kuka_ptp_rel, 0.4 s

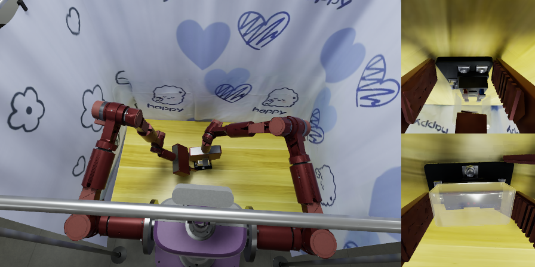R joints 16 103 126 76 -51 40 -127, 410 3 55, 5 4 -100, -18 98 3, 66. L joints 161 -100 -94 -95 88 37 -23, 396 50 18, 10 -63 -77, 99 17 -1, 49. Camera -119 4 1270, 50 2 -86, 7 -100 2

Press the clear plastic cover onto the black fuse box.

R: PTP_REL {A1 -1.36, A2 -0.82, A3 1.51, A4 -0.15, A5 -3.29, A6 0.86, A7 1.89}
R: GRIP(25.2)
L: GRIP(7.9)
